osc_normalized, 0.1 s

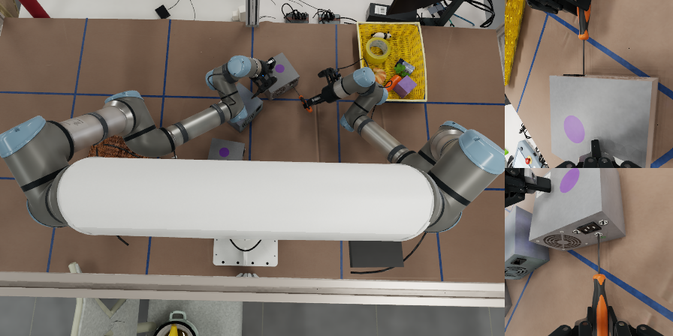R 554 -261 43, -5 60 -80, 44 -70 -56, 24. L 689 -91 100, 39 -42 -82, -45 69 -57, 0. Camera -147 -9 1627, 25 -1 -97, 1 -100 1

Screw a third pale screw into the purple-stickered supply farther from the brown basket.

[-0.020, -0.017, -0.006, -0.019, -0.022, 0.001, 1.00, 0.000, 0.000, 0.000, 0.000, 0.000, 0.000, 1.00]
